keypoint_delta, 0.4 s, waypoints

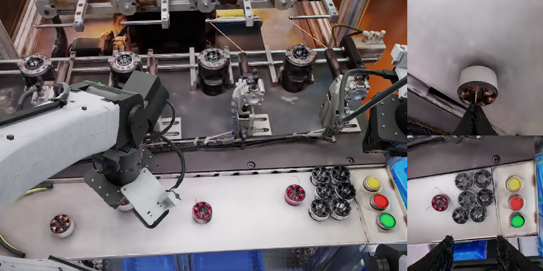R 256 441 308, -8 97 24, 99 11 -11, 37. L -139 573 310, -17 98 13, -65 -1 -76, 2. Camera 622, 0 80 60, 100 0 0

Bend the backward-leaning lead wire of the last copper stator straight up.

R500500500495500501504501500 L523509471449470553442468547
